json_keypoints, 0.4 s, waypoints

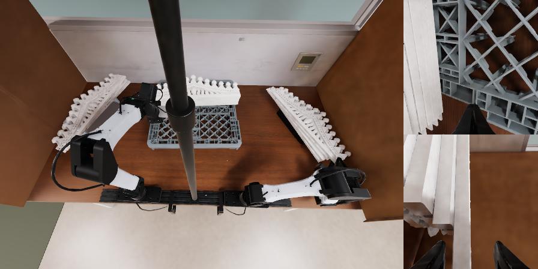R 184 -685 95, 96 -27 0, 0 -1 100, 40. L 363 183 176, 51 -7 -86, -86 -8 -50, 0. Camera -145 -47 863, 50 2 -86, 5 -100 0
{"right": {"points": [68.2, -652.1, 94.8, 183.8, -684.2, 64.8, 183.7, -684.8, 124.5]}, "left": {"points": [301.7, 192.2, 278.5, 354.3, 182.6, 170.6, 371.5, 184.3, 180.7]}}

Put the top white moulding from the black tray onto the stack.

{"right": {"points": [79.7, -654.5, 90.5, 193.9, -691.3, 60.8, 193.4, -692.4, 120.8]}, "left": {"points": [302.0, 192.2, 278.5, 354.6, 182.6, 170.6, 371.8, 184.2, 180.7]}}
